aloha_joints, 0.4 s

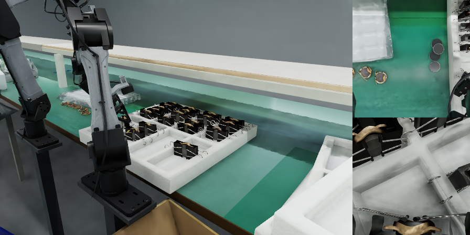R joints 65 116 81 -57 42 93, 254 54 76, 60 -30 -75, -45 -89 -1, 98. L joints 13 76 99 -84 7 10, 273 270 323, 49 -2 -87, 0 -100 2, 98. Camera -288 -689 400, 70 63 -35, 67 -74 0
[0.219, 1.330, 1.722, -1.467, 0.126, 0.181, 1.00, 1.138, 2.021, 1.412, -0.988, 0.729, 1.626, 1.00]

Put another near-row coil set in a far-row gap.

[0.219, 1.330, 1.722, -1.467, 0.126, 0.181, 1.00, 1.137, 2.056, 1.419, -0.990, 0.728, 1.625, 1.00]
